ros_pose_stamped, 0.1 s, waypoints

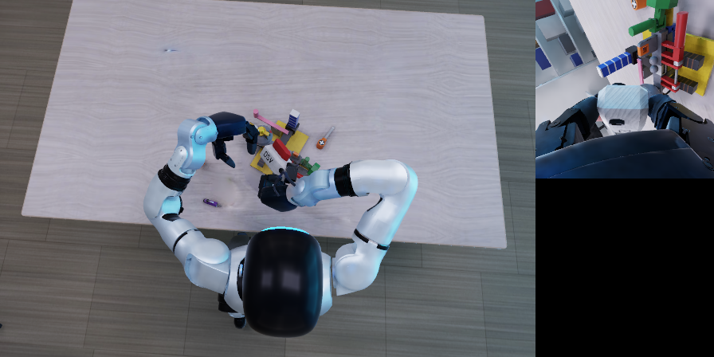R 238 -11 188, 86 -10 -49, -42 42 -81, 44, tips -20 62 129, -18 115 127, -51 51 54. L 258 97 250, -56 -27 -78, 66 -72 -23, 45, tips 5 55 128, 6 110 134, 43 43 56. Camera 31 27 996, 23 1 -97, 3 -100 0
right_pose: {position: {x: 0.2376, y: -0.0112, z: 0.1884}, orientation: {x: -0.445, y: 0.741, z: -0.307, w: 0.398}}
right_gripper: {position: 0.0440}
right_thumb: {thumb_x: -0.0196, thumb_y: 0.0619, thumb_z: 0.1291}
right_index: {index_x: -0.0184, index_y: 0.1150, index_z: 0.1266}
right_middle: {middle_x: -0.0513, middle_y: 0.0509, middle_z: 0.0535}
left_pose: {position: {x: 0.2581, y: 0.0968, z: 0.2503}, orientation: {x: 0.866, y: 0.377, z: -0.329, w: 0.010}}
left_gripper: {position: 0.0451}
left_thumb: {thumb_x: 0.0050, thumb_y: 0.0553, thumb_z: 0.1279}
left_index: {index_x: 0.0058, index_y: 0.1102, index_z: 0.1341}
left_middle: {middle_x: 0.0427, middle_y: 0.0425, middle_z: 0.0564}

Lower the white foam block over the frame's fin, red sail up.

right_pose: {position: {x: 0.2369, y: -0.0109, z: 0.1876}, orientation: {x: -0.441, y: 0.741, z: -0.309, w: 0.401}}
right_gripper: {position: 0.0000}
right_thumb: {thumb_x: -0.0196, thumb_y: 0.0618, thumb_z: 0.1291}
right_index: {index_x: -0.0187, index_y: 0.1162, index_z: 0.1267}
right_middle: {middle_x: -0.0513, middle_y: 0.0509, middle_z: 0.0534}
left_pose: {position: {x: 0.2607, y: 0.0492, z: 0.2578}, orientation: {x: 0.888, y: 0.358, z: -0.272, w: -0.101}}
left_gripper: {position: 0.0345}
left_thumb: {thumb_x: 0.0041, thumb_y: 0.0584, thumb_z: 0.1276}
left_index: {index_x: 0.0052, index_y: 0.1071, index_z: 0.1336}
left_middle: {middle_x: 0.0427, middle_y: 0.0425, middle_z: 0.0563}
